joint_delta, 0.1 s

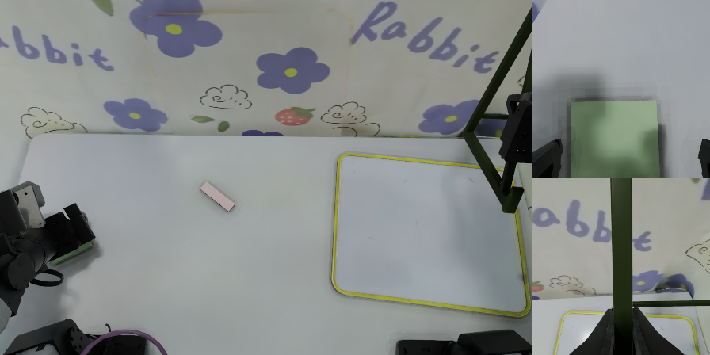R joints 6 58 69 -47 7 5, 305 -297 326, 82 -3 -58, -4 -100 0, 9. L joints 19 53 19 -24 -2 -9, 210 388 53, 48 21 -85, 46 -89 5, 88. Camera 53 -2 715, 37 2 -93, 1 -100 -2

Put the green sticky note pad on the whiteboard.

R500500500500500500491 L503522496478485506501
